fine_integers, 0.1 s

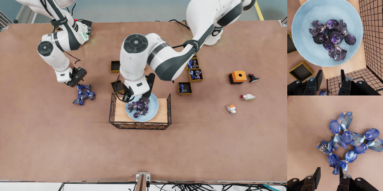R 404 -414 75, 0 0 -100, 82 -57 0, 39. L 581 -62 260, 12 -18 -98, 96 -24 16, 40. Camera 825 29 934, -35 -2 -94, 0 100 -2
40414,-41427,7494,27812,14578,-56,3900,58087,-6169,25994,23186,17864,-202,4022

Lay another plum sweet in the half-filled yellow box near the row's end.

40397,-41430,7489,27812,14579,-66,3859,59416,-5270,26071,22892,18390,453,4028
